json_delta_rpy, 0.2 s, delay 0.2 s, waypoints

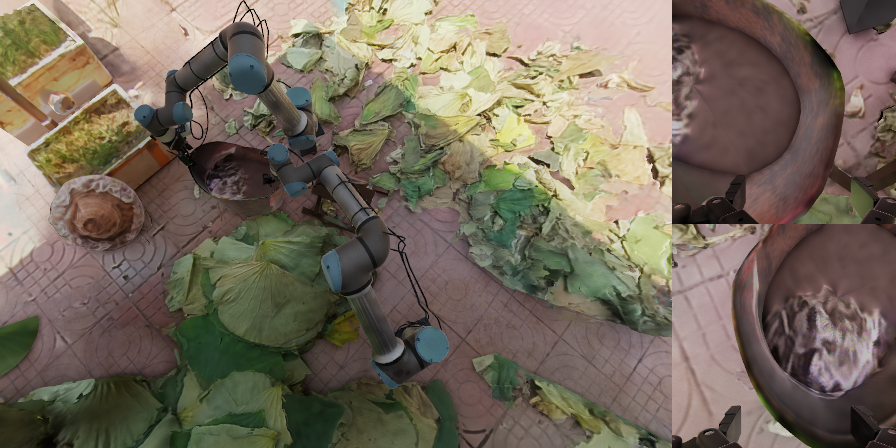R 514 -580 263, -18 14 -97, 11 99 12, 88. L 211 -293 259, 6 -12 -99, -97 25 -9, 87. Camera 295 418 1712, -14 -29 -95, -90 44 0

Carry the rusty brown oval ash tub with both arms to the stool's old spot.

{"right": {"position": {"x": -0.2, "y": 0.7, "z": -2.7}, "rotation": {"roll": -0.3, "pitch": 0.2, "yaw": -1.0}, "grip": 0.95}, "left": {"position": {"x": 1.4, "y": -0.2, "z": -2.1}, "rotation": {"roll": -0.1, "pitch": 0.1, "yaw": 1.3}, "grip": 0.95}}
